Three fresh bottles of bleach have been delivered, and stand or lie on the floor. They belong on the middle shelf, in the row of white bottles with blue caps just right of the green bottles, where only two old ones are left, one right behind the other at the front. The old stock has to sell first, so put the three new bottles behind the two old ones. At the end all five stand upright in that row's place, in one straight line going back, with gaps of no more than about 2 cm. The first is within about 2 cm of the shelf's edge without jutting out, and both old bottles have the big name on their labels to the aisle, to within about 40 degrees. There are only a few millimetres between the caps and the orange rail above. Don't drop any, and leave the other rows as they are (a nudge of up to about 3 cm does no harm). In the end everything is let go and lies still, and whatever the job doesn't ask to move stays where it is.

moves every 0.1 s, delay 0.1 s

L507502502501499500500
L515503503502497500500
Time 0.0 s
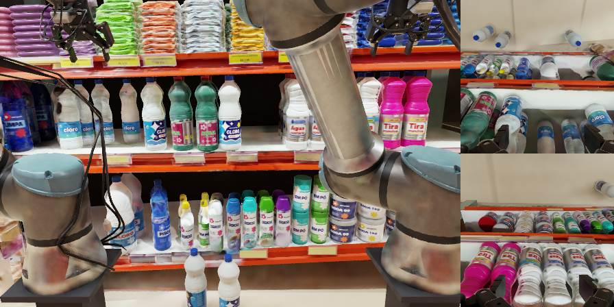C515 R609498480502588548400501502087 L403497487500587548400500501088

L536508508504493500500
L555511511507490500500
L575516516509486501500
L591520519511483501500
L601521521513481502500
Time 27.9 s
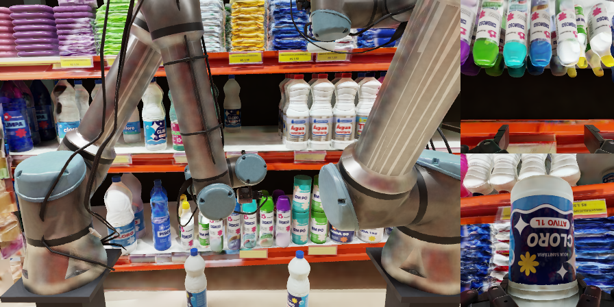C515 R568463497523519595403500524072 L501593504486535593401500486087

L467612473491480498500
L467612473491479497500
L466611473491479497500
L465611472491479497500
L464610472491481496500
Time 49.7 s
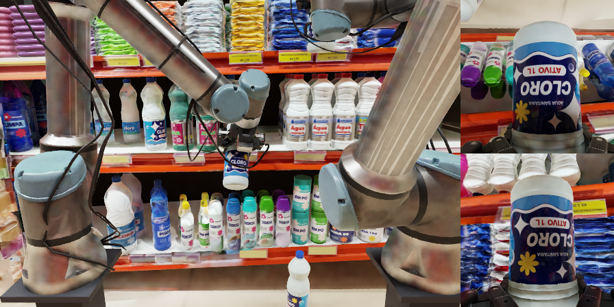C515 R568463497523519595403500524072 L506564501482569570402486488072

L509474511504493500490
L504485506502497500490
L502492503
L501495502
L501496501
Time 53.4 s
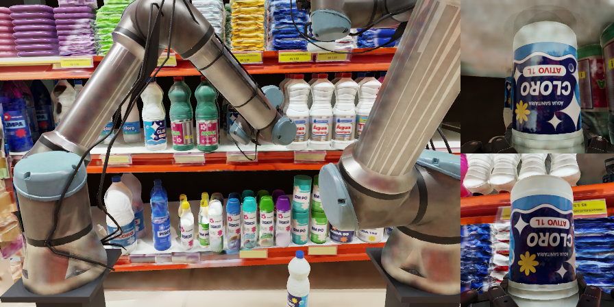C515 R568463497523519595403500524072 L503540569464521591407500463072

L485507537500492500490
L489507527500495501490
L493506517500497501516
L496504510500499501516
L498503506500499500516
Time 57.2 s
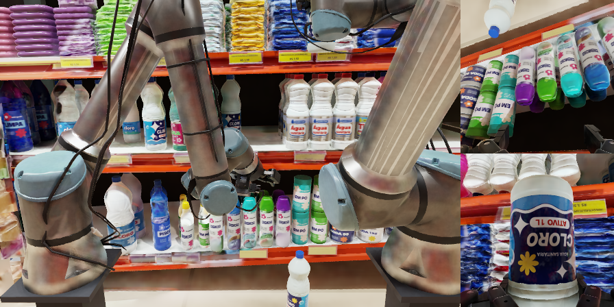C515 R567464497523519595403500523072 L524600497535559572410500544087

R474549490487491507490 L523609463508529495500
R463567485483487509490 L521610465508524495500
R455581481480484511490 L520611466507520495500
R449589476478483512490 L518613468505514496500
R445593472478482512490 L517614469503509497500
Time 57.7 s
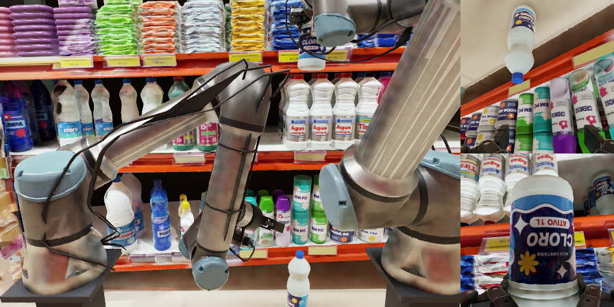C515 R558481493509536593401494512072 L532633487556552564425500566087

R442592465479484512490 L517615473502504498500
R439590460482486512490 L517616476502500498500
R437587458487488512490 L521609488504498496500
R434584458491489513490 L524602499507497493500
R435585476494482513490 L523580507509498492500
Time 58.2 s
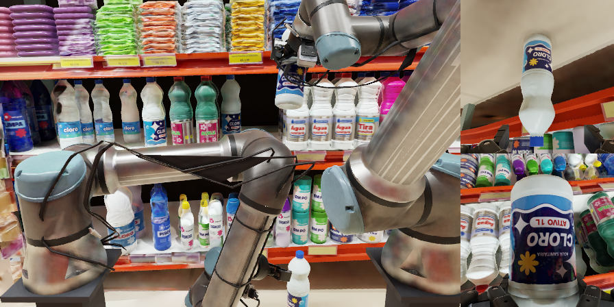C515 R542505484492551585401484500072 L537664481559549564427500568087

R437587494496475513490 L521561512509499492500
R442588517496467512490 L514539510507499494500
R447587533497461511490 L509522508505500496500
R452585546496457510490 L504511505503499497500
R456582554496454509490 L502505503
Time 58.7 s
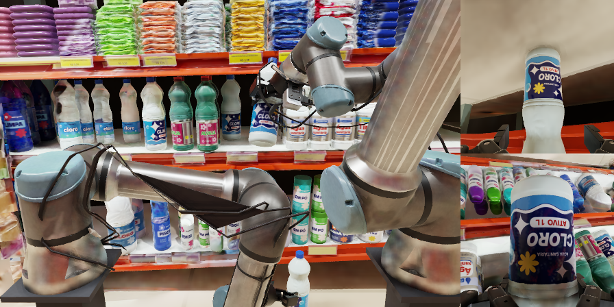C515 R523532484463554576407471475072 L543681483561540568426500567087

R453571552497461508490 L501502502
R449561549497468506490
R453543538499479505490
R458531528499487503490
R469520517500493502490
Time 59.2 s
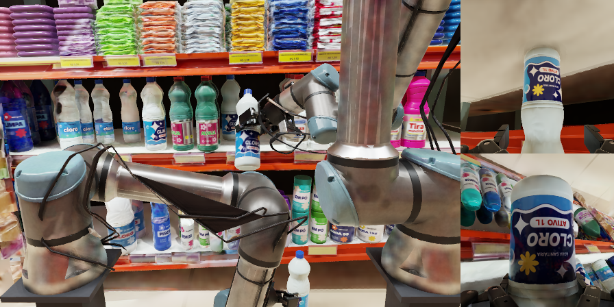C515 R509552499435552554425464445072 L543682483561539569425500566087

R480511509500496501490
R489506504
R494503502
R497501501
hold
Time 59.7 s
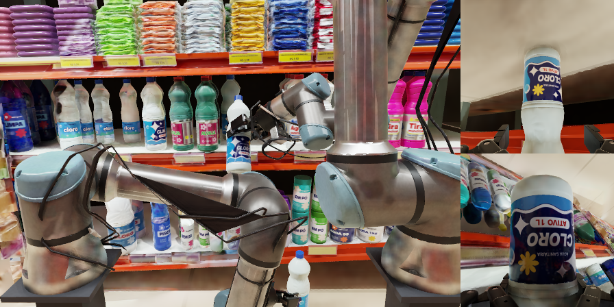C515 R502556502431552551428463441072 L543682483561539569425500566087

hold
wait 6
R501496506 L505504506502500499500
R501492513 L510508511504500497500
R502482531499500500490 L521517525508500493500
R503472546498500499490 L529525536511500490500
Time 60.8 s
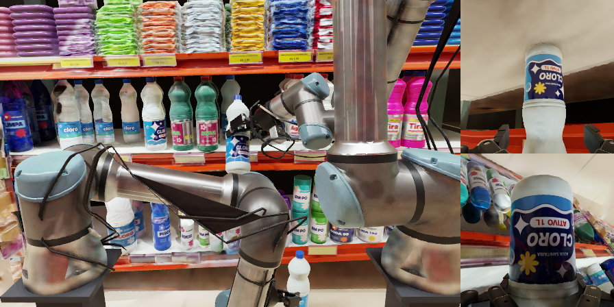C515 R502555504431552551428463441072 L545682484562537569425500567087

R503465556498501499490 L536526543512500489500
R502460562498502498490 L538525546511500490500
R501460562501503498490 L534520542509500493500
R501462562504504498490 L529516537507500495500
R500471563514504497490 L519511526505500497460
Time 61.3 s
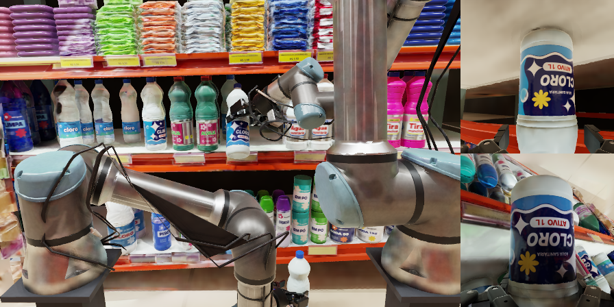C515 R503544521433553552427463443072 L556690497565522573426500567087

R500478564524504497490 L511507517503500498460
R500486567536504497490 L505505509502500499460
R500492569546504497490 L501504504
R495498568543503498490 L499503502500500500460
R490503567538502498490 L498503501500500501460
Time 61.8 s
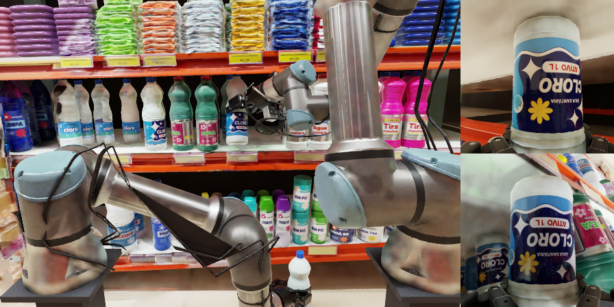C515 R503539542436536568424484437072 L560691501566518573426500567073

R486507555527501499490 L498503501500500501460
R484509545517500499490 L498503500500500501460
R485510532509500499490 L498503500
R487509523505500500490 L498503500
R491507515502500500516 L498503500
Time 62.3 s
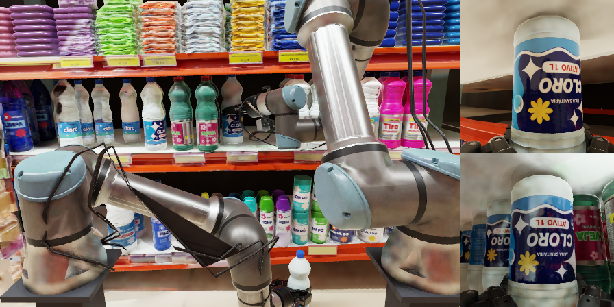C515 R499540555437521575423499436072 L560691501566519573426500567073

R494504509501500500516 L498503500
R497502505500500500516 L496496499
R499501503500500500516 L494489497
R504499495500500500516 L492473493498500503490
R509498488 L491456490496500504490
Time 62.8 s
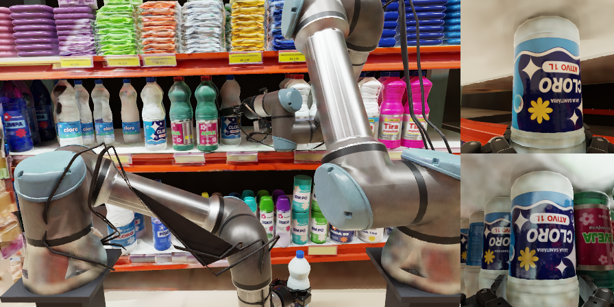C515 R497541558437519575423500436087 L559690501566520573426500567073

R515497470499499499500 L493435486491499511490
R519494453 L493421484486499517490
R517496429498497498500 L490408482481496523490
R513498409497496497500 L486399481479494526490
R513497395495497496500 L479393480478489526490
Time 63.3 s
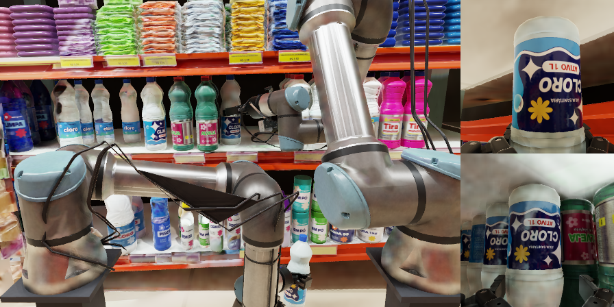C515 R501540548436520574424500435088 L558672497561536571425497566073

R514496387494499494500 L472390480478486525490
R531482398489511492500 L464390481480481523490
R548469412485521489500 L459390482482477520490
R565454429481532488500 L453392483484472517490
R577445440477539487500 L448393484486468514490
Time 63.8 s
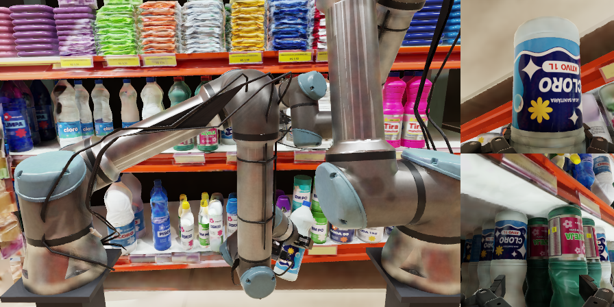C515 R510533517445533577419499442088 L550637491535566566416491553072

R583436448475543488500 L444395486489464511490
R586430453473544489500 L441396487492462509490
R580419460472541491500 L439396492495460508490
R574409465471537493500 L438396496498459507490
R569403472468530494500 L437396503502458507490
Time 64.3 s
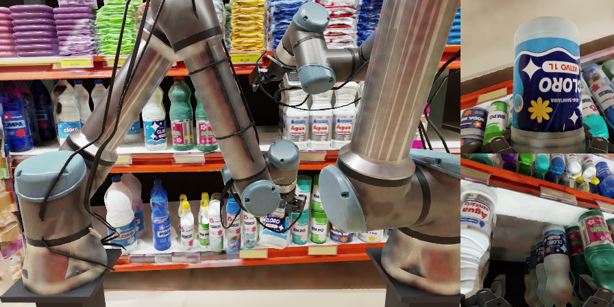C515 R531516506480556580403499477088 L536610488505576565404485524072

R565399478465524495500 L438395510506457507490
R573403478460521497500 L438396521512457509490
R583408477455519499500 L438397531516457511490
R589419474453518502500 L449402539516465511490
R594429472452518504500 L459407544515472511490
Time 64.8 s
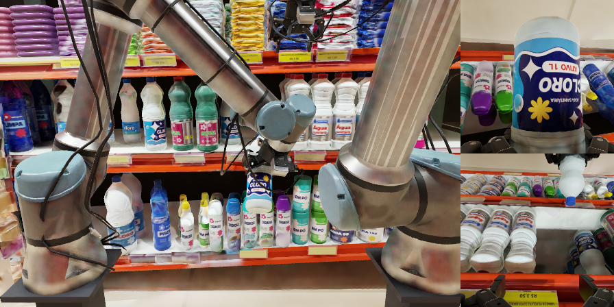C515 R550490501501580560400500501088 L518580491469570564405477479072

R583443474459515504500 L473424539511482508490
R570456476466513505500 L484440533507489505490
R548471482476509504500 L492460523504494503490
R529483488486505503500 L496476515502497501490
R515492493492503501500 L499487508
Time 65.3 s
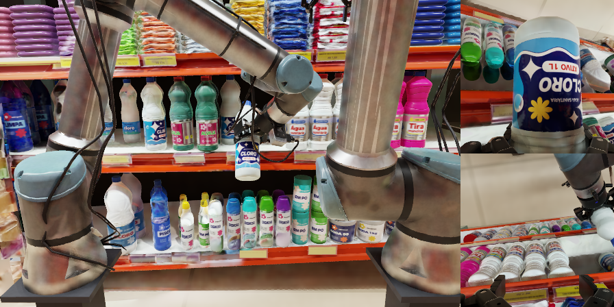C515 R573473495504597524401500516088 L510559502451560563413473459072

R507497497496501500500 L500493505
R504499498 L500496503
R502500499 L500497502
L500498502
hold
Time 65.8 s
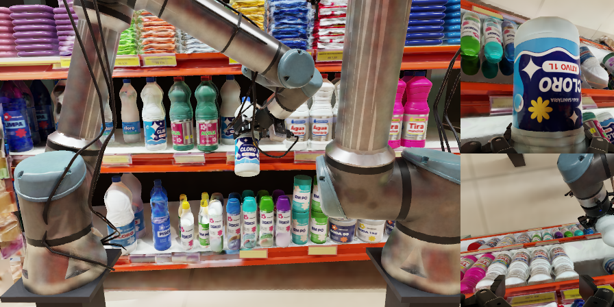C515 R574472494504598520402500517088 L510557503451560563413473458072

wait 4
L501496505
L501492511
L502481528
L503472543500500501490
L502465553500495505490
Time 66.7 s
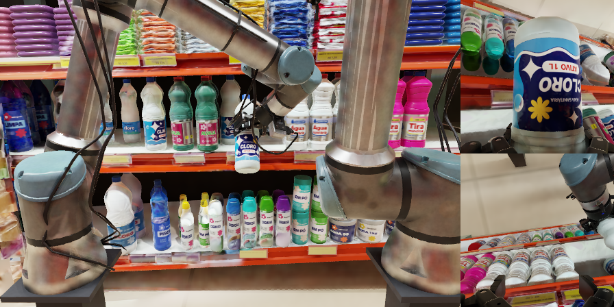C515 R575473494504598520401500517088 L510554507451560563413473458072

L500460559500490508490
L498460559501485511490
L496461557502481512490
L496470555512480510490
L496478553521481509490
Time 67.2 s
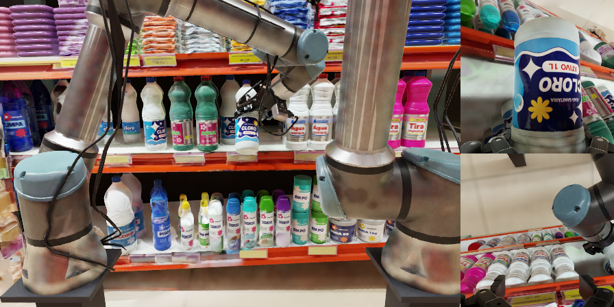C515 R574473494504598520401500517088 L510542524438554557422467447072

L493488548534485505490
L491496544543489503490
L487502534543493501490
L483505526540496500490
L478507514529498500490
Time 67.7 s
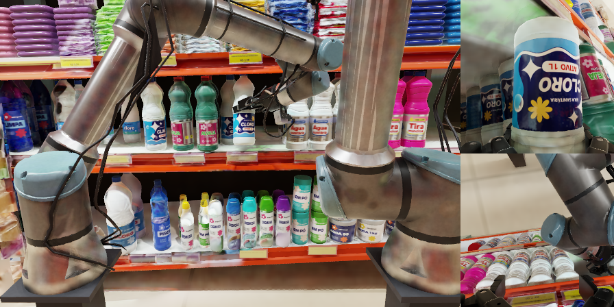C515 R574473494504598520401500517088 L507539537428528563432488428072

L473508505519499500490
L471507499510500500490
L471506495505500501490
L474503494
L477502494
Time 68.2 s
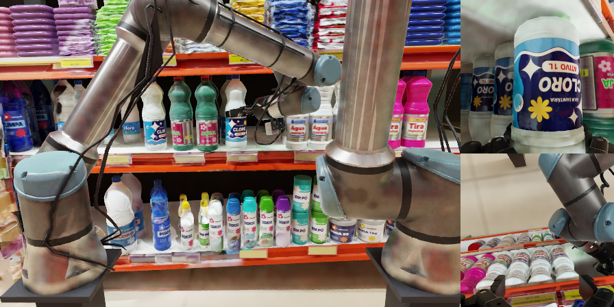C515 R574473494504598520401500517088 L499541539427518566432500426072

L483501495500500500515
L489501496500500500515
L493500497500500500515
L496500498500500500515
L498500499500500500515
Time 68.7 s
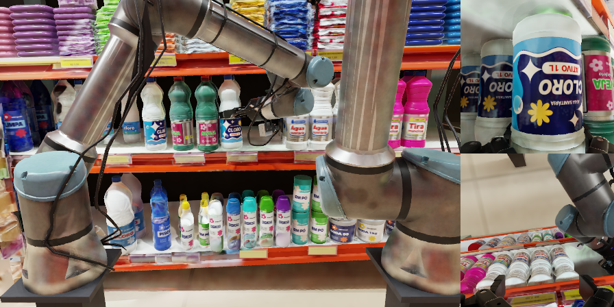C515 R574473494504598520401500517088 L496541537428518567432500426080

L498501499
L504500494
L510498490
L523493478498500498500
L535488468497500497500
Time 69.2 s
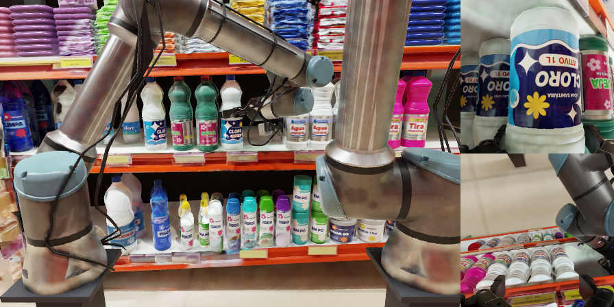C515 R574473494504598520401500517088 L496540536428518567432500426087

L546484458494500494500
L553480451492500491500
L548481456492500491500
L541483462492500492500
L529489474495500494500
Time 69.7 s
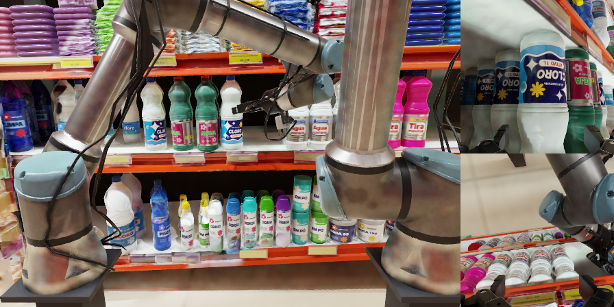C515 R574473494504598520401500517088 L508536525429526565432500426087

L518493484496500497500
L511496491
L506498495
L503499497
L502499498
